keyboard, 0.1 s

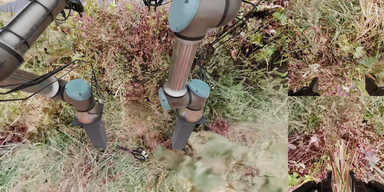R 59 333 1094, -2 94 35, -100 0 -4, 34. L -398 326 923, -2 87 50, -100 0 -4, 88. Camera 1429, 1 73 68, 100 -2 0

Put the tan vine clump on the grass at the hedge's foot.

R> a6 r2 s26 e1 x33
